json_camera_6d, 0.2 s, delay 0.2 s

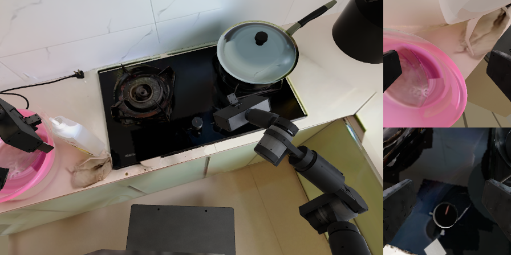R 113 -79 808, -38 -26 89, 87 -43 25, 65. L -470 35 693, 3 40 92, 72 63 -29, 86. Camera 832, -2 -37 -93
{"right": {"position": [0.113, -0.079, 0.808], "rotation": [-0.319, -0.864, -0.388, 0.866, -0.433, 0.251], "gripper": 0.065}, "left": {"position": [-0.470, 0.035, 0.693], "rotation": [0.691, -0.672, 0.266, 0.722, 0.626, -0.294], "gripper": 0.086}}

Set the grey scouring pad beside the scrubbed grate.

{"right": {"position": [0.301, -0.087, 0.850], "rotation": [-0.258, -0.923, -0.286, 0.949, -0.297, 0.102], "gripper": 0.064}, "left": {"position": [-0.470, 0.035, 0.693], "rotation": [0.691, -0.672, 0.267, 0.722, 0.626, -0.295], "gripper": 0.086}}
